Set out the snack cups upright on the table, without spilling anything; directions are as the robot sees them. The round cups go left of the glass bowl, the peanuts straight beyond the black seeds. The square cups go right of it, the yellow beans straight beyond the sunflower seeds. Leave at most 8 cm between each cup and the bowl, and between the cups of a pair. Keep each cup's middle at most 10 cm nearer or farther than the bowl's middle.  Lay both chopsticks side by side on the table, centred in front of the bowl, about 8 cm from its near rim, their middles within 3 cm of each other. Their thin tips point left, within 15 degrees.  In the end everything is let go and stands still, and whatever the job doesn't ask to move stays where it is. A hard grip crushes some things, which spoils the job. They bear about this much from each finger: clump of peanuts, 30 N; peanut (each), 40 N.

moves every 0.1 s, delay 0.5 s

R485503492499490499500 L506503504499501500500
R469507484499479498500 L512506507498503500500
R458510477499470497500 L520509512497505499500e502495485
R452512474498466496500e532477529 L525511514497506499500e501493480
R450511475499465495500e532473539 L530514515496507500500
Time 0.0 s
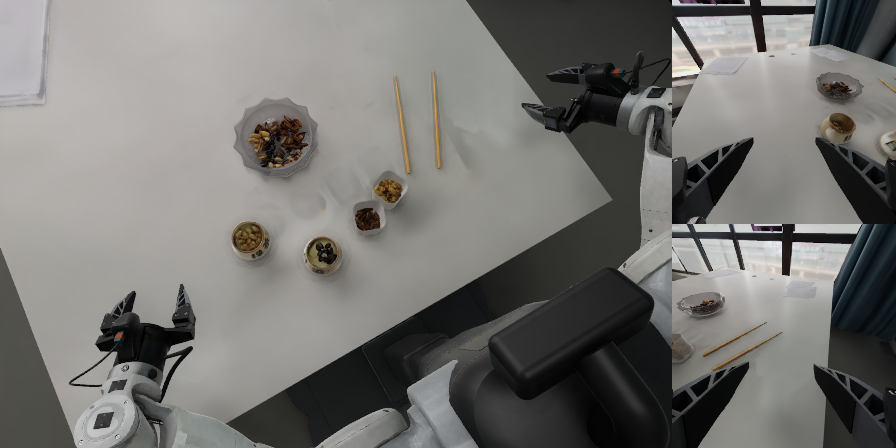C577 R600704363436557552563500578080e635690256 L426703264489559580599500513080e501694188

R453513474500464493500 L531515517495507500500
R452510475501464495500 L532515519495507500500e498495489
R450507478503464496500e498479559 L532514519496508500500e496494489
R449506480503465496500e488480562 L532515516495508500500
R453505483504465496500 L530514517496507500500
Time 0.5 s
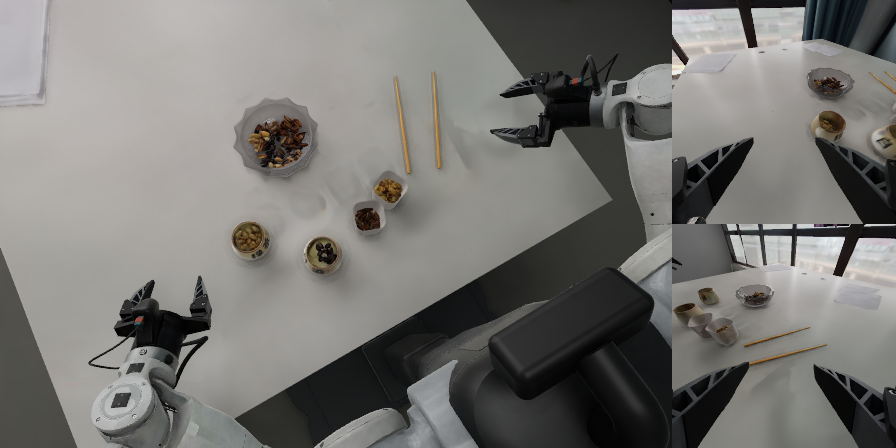C577 R582707353422559522528501596080e642686263 L432706269494561579600500508080e502693184

R450502484505465498500 L526511515497506500500
R444500484505466499500 L521508513497505500500
R456498490505474500500 L515505509498504500500e493498499
R469495499505482501500 L510503507499503500500e494498498
R484496501502491500500 L505503503
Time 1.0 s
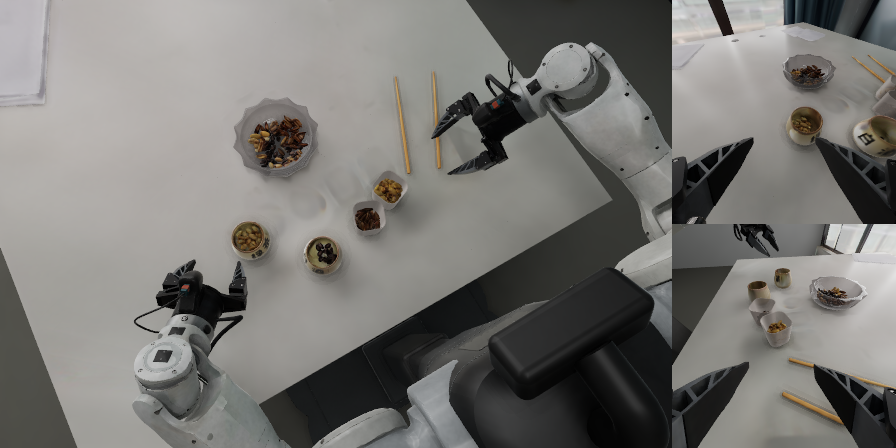C577 R554717334434567465455503589080e642676291 L449714279504568573600500494080e502691180

R493495503 L502501501
R498497503
hold
hold
hold
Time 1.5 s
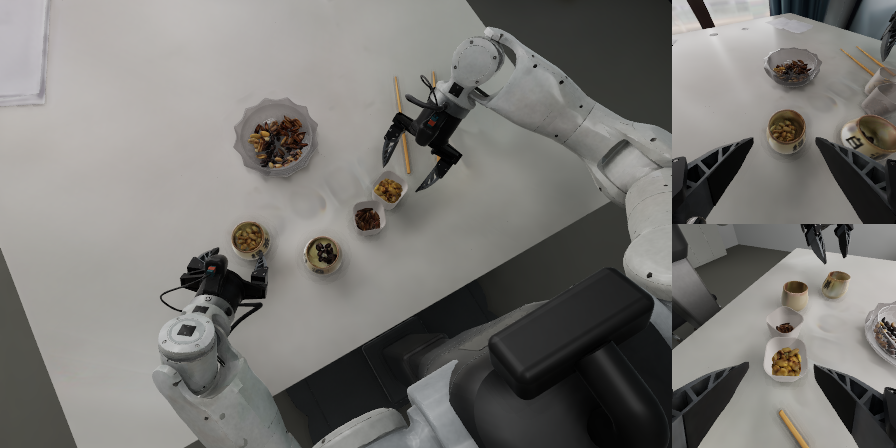C577 R535721325458570443419501559080e623671311 L457718284509571570599500487080e500691181

R496508493500502500500 L501508508
R492516485 L503516517
R491522480 L505520521
R489522481e501498501 L505520521
R490516485e502494504 L504515516
R495509495 L503510512
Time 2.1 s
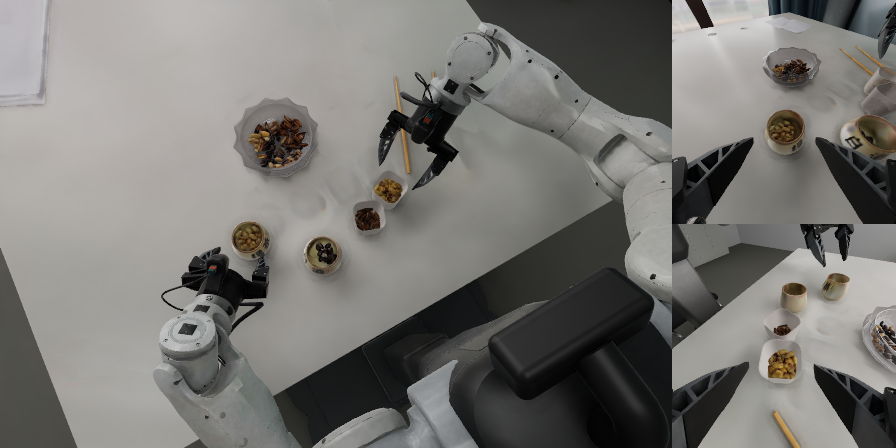C577 R533720325458571443419500559080e622670313 L457718284509571570599500487080e500691181

R497503499501501501471 L501505506500500500479
R499502499500501501471 L501502502500500500479
R500501499500500500484e503491506 L501501501500500500489
R501501499500500500488e503489507 L501500500500500500489
R503495503501500499488 L501495500500500500488e504502504
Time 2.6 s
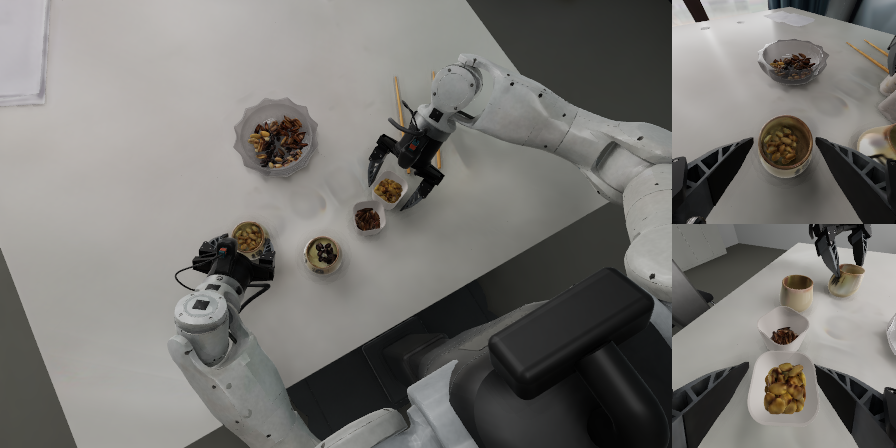C577 R529729317458570443420501560080e622671312 L458727292509571570599500487080e501693187

R502489503501500499488 L501489500e502502504
R499483500 L499481502
R499479500 L498478501
R499487500e505487507 L498486501
R499495500e504490506 L499494501
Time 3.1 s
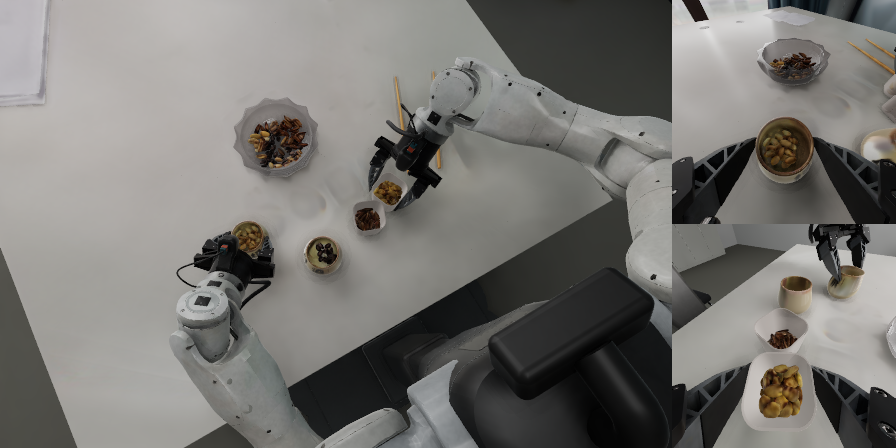C577 R528729317457570443420500560063e622669314 L459728294509571570599500487072e500694188

R500498502
R499498501
hold
hold
hold
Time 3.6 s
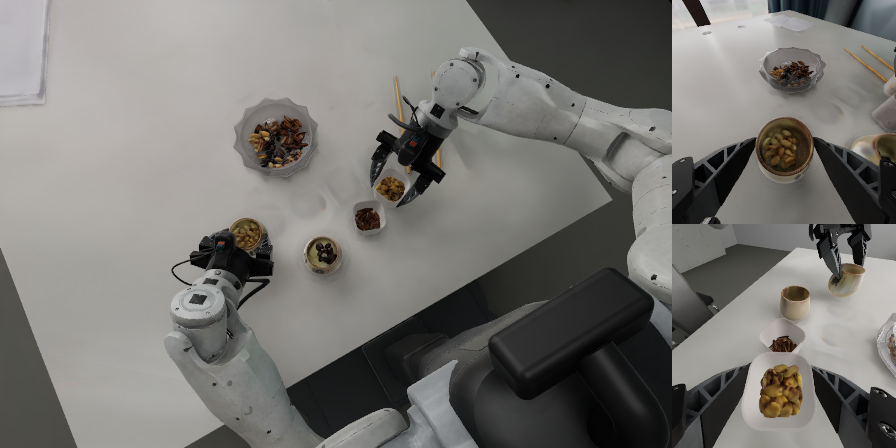C577 R528723316458571443420501560063e624666315 L459721294509571570599500487072e499694189

hold
hold
hold
R493500513500507500490 L493500510
R486500526500513500490 L487500519
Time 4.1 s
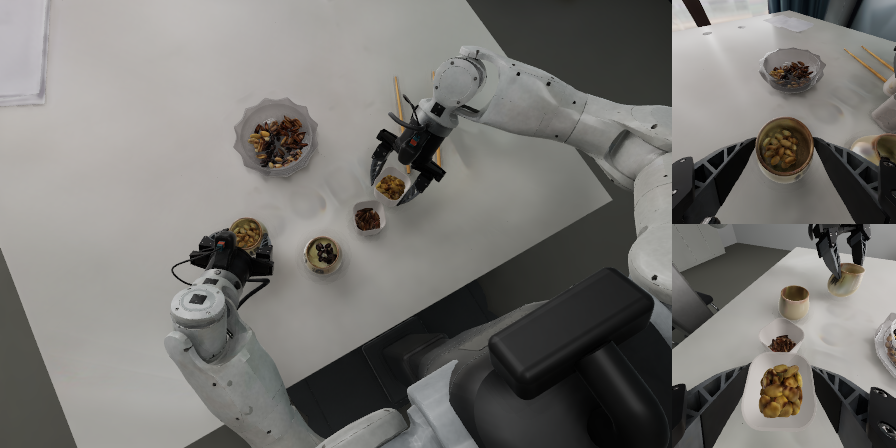C577 R528723317458571444420500560063e624665316 L459721294509571570599500487072e499694189

R478500541500520500490 L481500531
R473499549500524500490 L477500539
R471499552500526500490 L474499544
R470499552500526501490 L473499545
R470499551499525501490 L472499545
R470499550499525500490 L473499545e483488549
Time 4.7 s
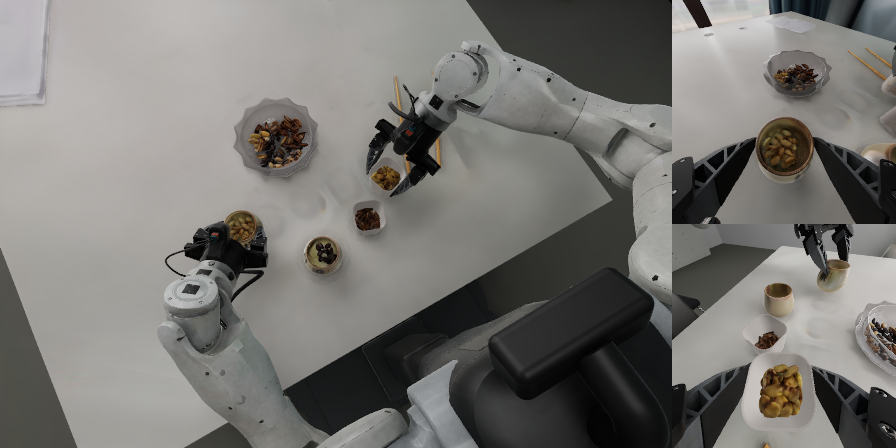C577 R524723325450571450429500571063e622665316 L455721299509571570599500487072e495694194

R469499550500524501490 L473499545e485485550
R468498549500522501490e462508500 L476498547
R469501548499521500490e457506499 L476501543
R467502544499521501490 L479504540
R476509527499516501490 L489511524
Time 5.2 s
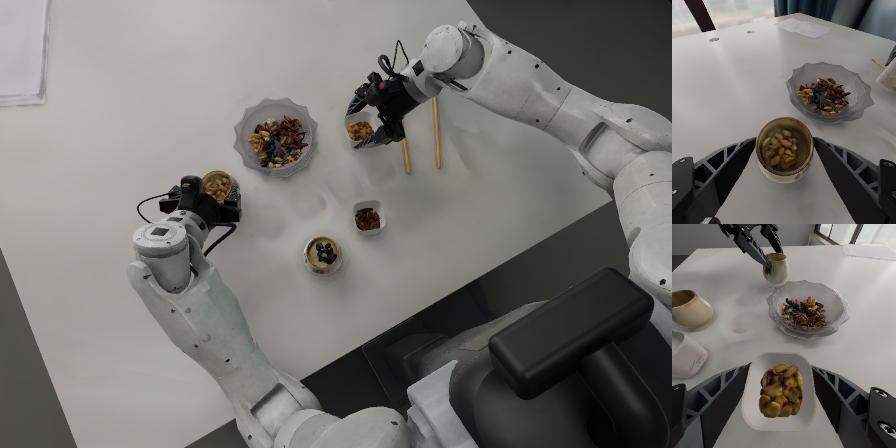C577 R510723353433571479470500595063e613667317 L441721320509571570599500487072e483691215

R485514512499511501490 L497515511
R494517502499506500490 L502516503
R498515497 L503511502
R499509497499500500517 L502505502501500500514
R500505498499500500517 L502502501501500500509
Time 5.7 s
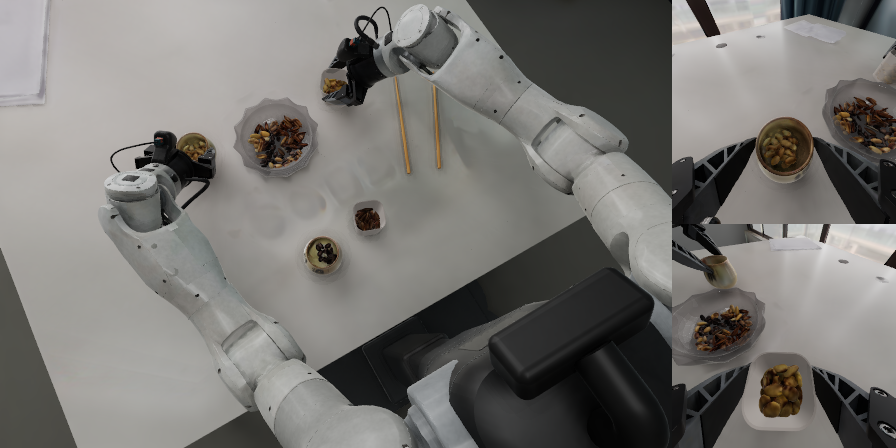C577 R498724378430571506508499600063e597669318 L429722339509571570599500487072e475681236

R500503498499500500512 L502502501500501500507
R500503498 L503503501
R500502498 L502502500
R500502498 L502502500
R500502499 L502502500
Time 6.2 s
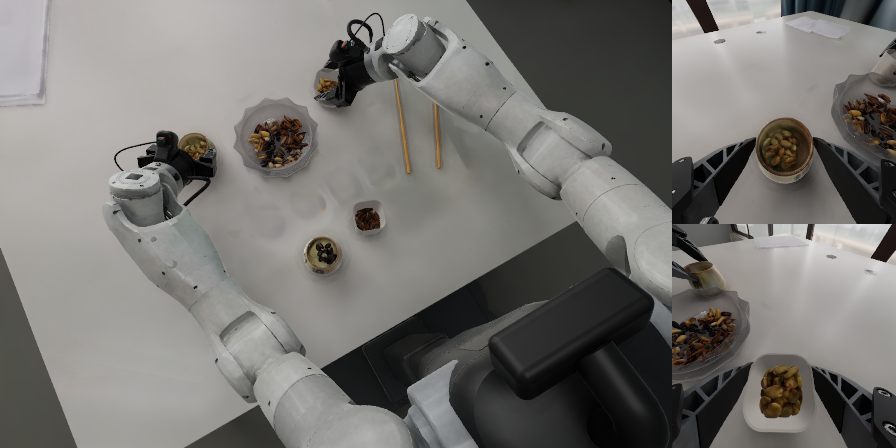C577 R494729381430571513518499598067e591671316 L427727342509571570599500487073e475679239

R500502499 L502502500
hold
hold
hold
hold
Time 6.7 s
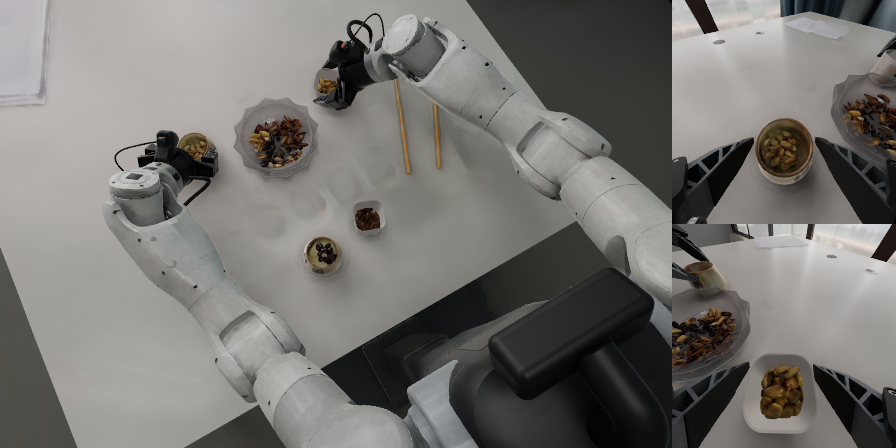C577 R494729381430571513518500598078e591671316 L427727342509571570599500487079e475679239

R510489498 L498489490
R520479496 L497478480
R535468497 L500471467501501500500
R543463495 L508469459501503500500
R543467484501498499500 L523482455500505501500
R540476472501496499500 L536492457500506501500
R530494456501494499500 L545501458500508500500
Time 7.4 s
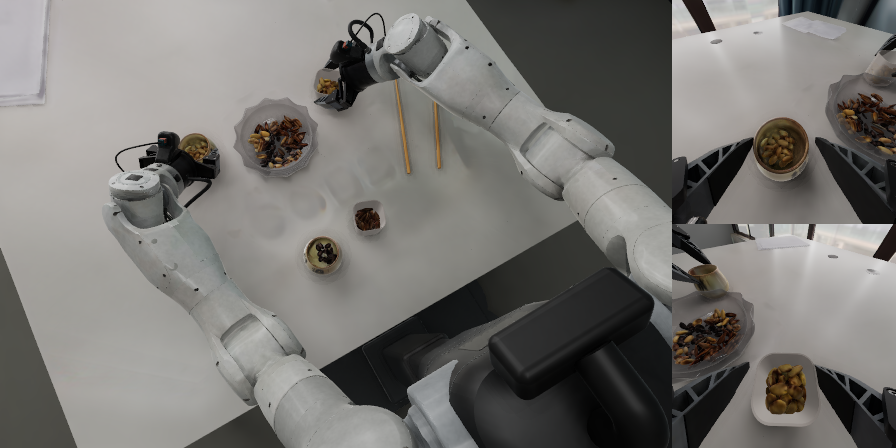C577 R495726379430571512518501598078e595671316 L428725340510571570599500486079e476681236

R522507446501493499500 L545502459500510501500
R517515439499492498500 L545503459499510501500e509504450
R516515440499492498500 L545502459500510500500e508499449
R514514440500492499500e527508475 L545504458499509501500
R514513440500492499500e526506474 L545503458499509501500
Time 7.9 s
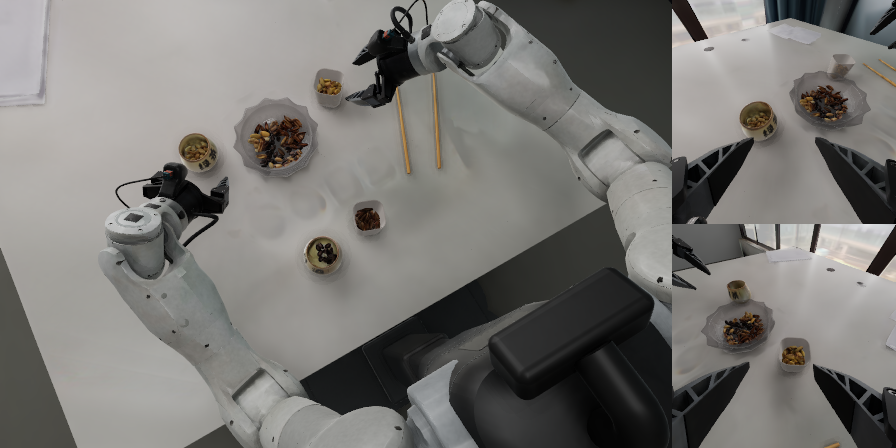C577 R512709370429570509513500599078e617671313 L441715320517570569597500477079e478688216

R513514438499492499500 L546502459500509500500
R513514439499492499500 L545503459500508500500e517488452
R513513441499492499500 L545502461499507499500e516483453
R513511443499492499500 L542503461498506500500
R510509457500494499500 L531502471500505500500
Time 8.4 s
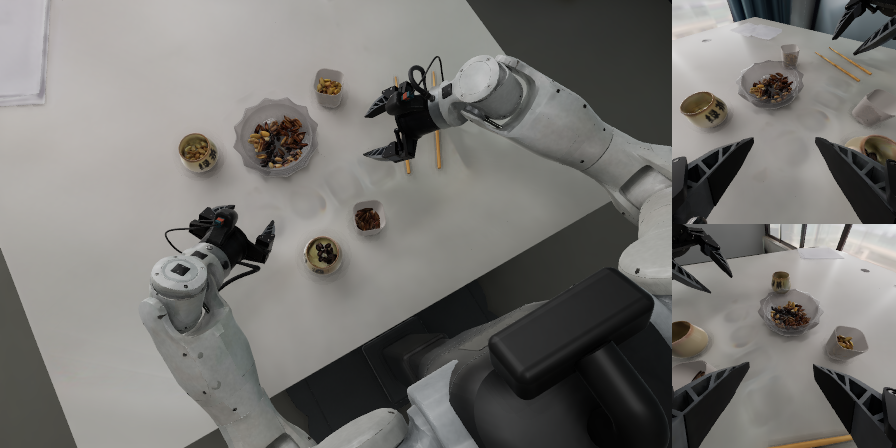C577 R519713340429570500499499600078e633674303 L465716300528571565592500460079e486690193

R507508471500496499500 L522501480500504500500
R504504486 L510500491e501491487
R502502496 L502500498e496494494
L500500499
hold
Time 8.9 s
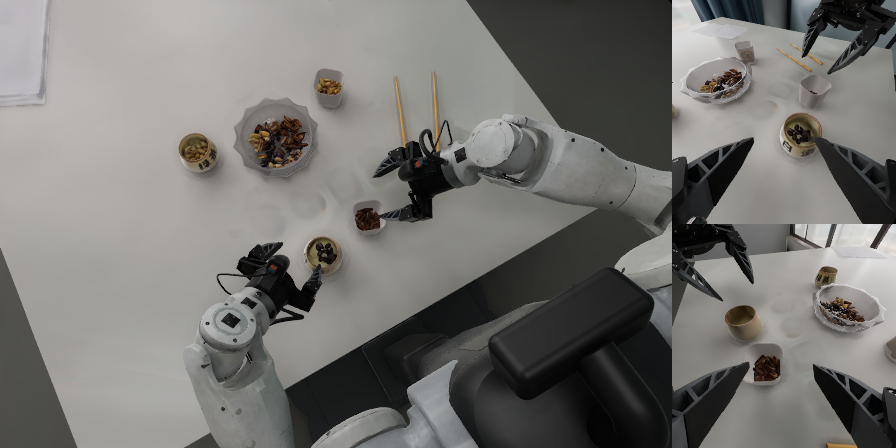C577 R524717313430570490486500599078e643674294 L486717283536571561586500449079e495685173

hold
hold
R492509500500498500500 L504508506
R483517500500496500500 L509517513
R477517499500497501500 L512521517
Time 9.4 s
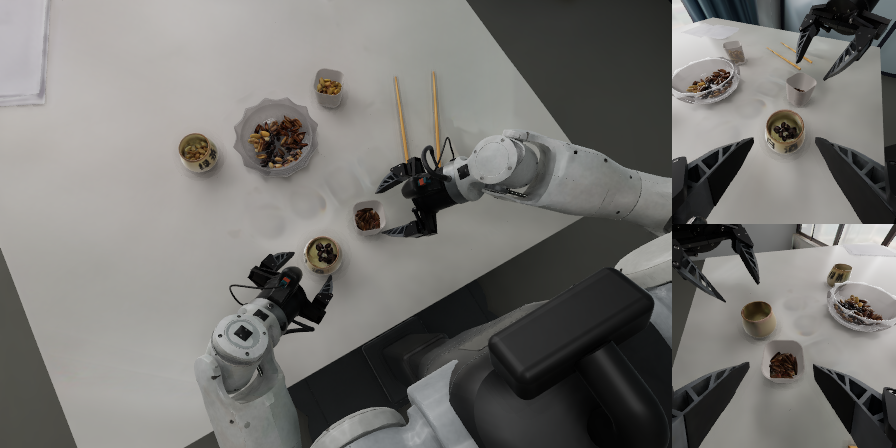C577 R526719306431571487482500598078e645674292 L491718278538571560584500446079e498683168

R476516499 L512520518
R481512497 L509515514
R485508498 L506510510
R491503500500500501472 L503505506500500500480
R496500500500500501472 L501501503500500500480
R498499501500500500485 L500500501500499500488
R499499501500500500488 L499500501500499500488
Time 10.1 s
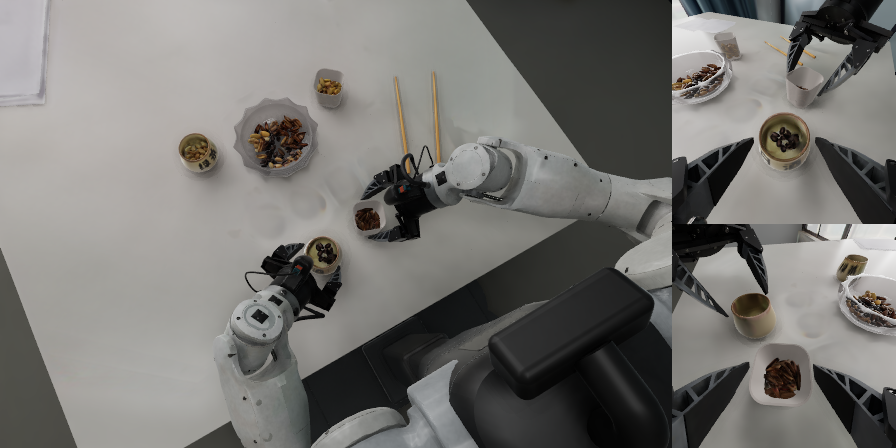C577 R519728305431571485478500598078e638679293 L495726284538571559584500446079e498685172

R499493500500500500488 L499494500500500500488
R499487500500500500488 L499488500
R499481500 L499481501
R500479501 L499479502
R500487501 L499486502
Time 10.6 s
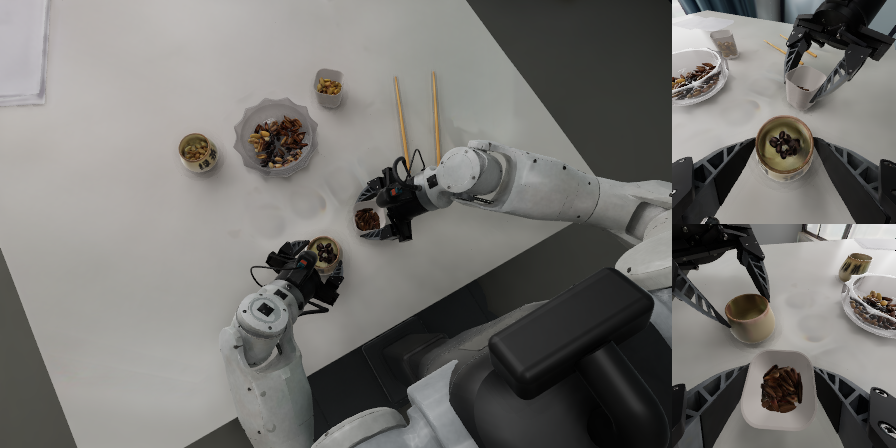C577 R516730304431571485478500598063e635681293 L497728286538571559584500446072e498687174

R499495501 L498494501
L499498500
hold
hold
hold
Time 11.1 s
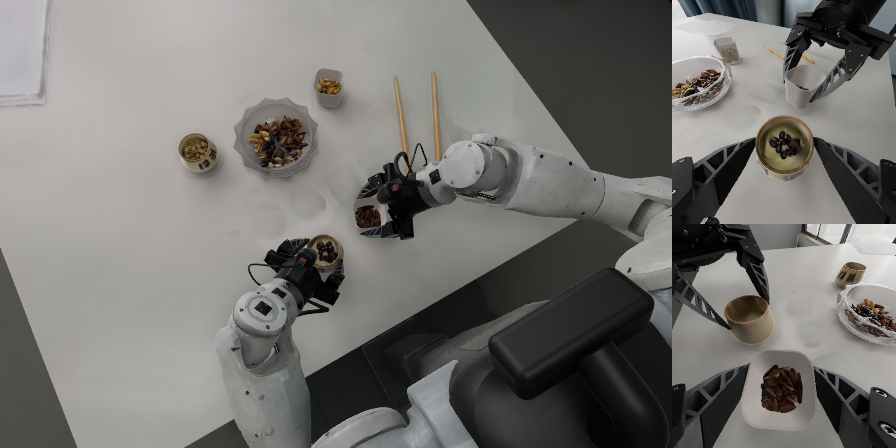C577 R516724304431571485479500598063e635680294 L497722286538571559584499446072e497686174

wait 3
R498500513500504500490 L486500508500497500490
R496500527500508500490 L473500516500495500490
R493500545501513500490 L457500526501492501490
R491499553500515500490 L449499531501491501490
R490498556500516501490 L444498534501490500490
R490498558501517501490 L444498534500490500490
R490499557500516501490 L444499534500491500490
R489498556500514501490 L445499534500491501490
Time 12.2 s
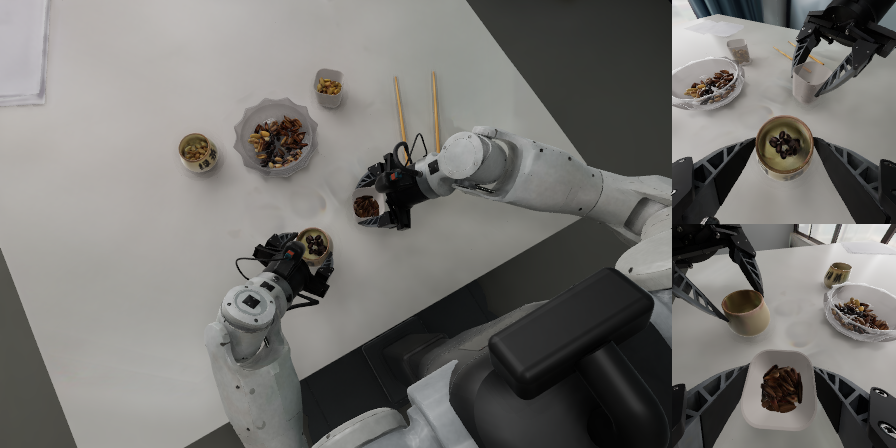C577 R515723312430571490486500599063e633681295 L489721290535571561587499450072e494688179

R489500556500514500490 L446500533500492501490
R490501555501515500490 L447501533501492500490
R492508536501512501490 L461509524501493500490
R495515518500508501490 L477516516500495500490
R498516506499504500490 L492517508
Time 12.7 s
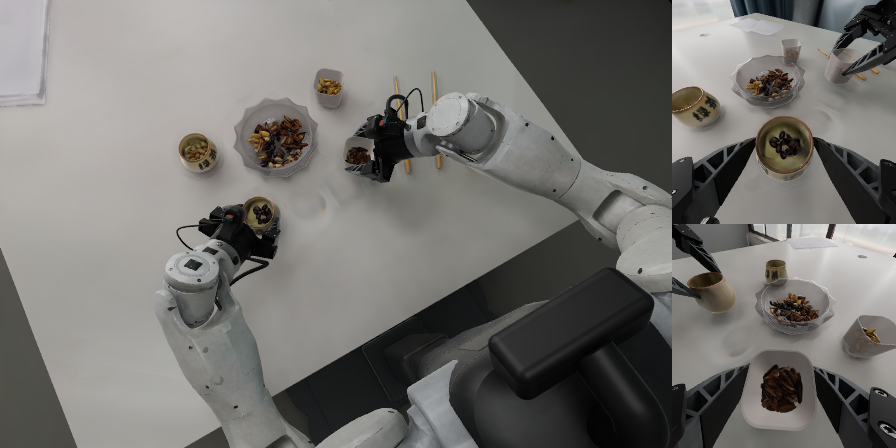C577 R510723340430571510514500599063e623685296 L462721306524571566594500466072e483690195

R500513501 L498512503
R500507500500500500517 L501506501500500500514
R501504500500500500517 L501503501500500500509
R502503501500500500511 L501502501500500500506
R502503501 L501502501
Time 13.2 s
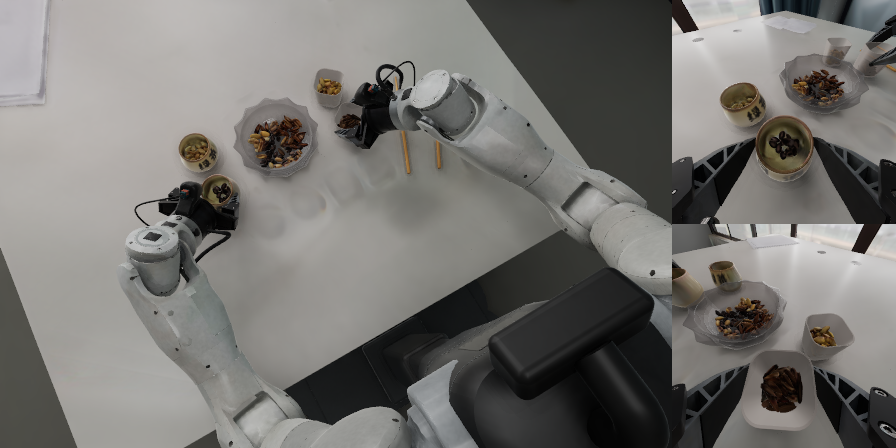C577 R506727359433571524533500594063e613687298 L442726317516571569597500477072e477688209

R502503501 L501502501
R502502500 L501502501
R502502500
hold
hold
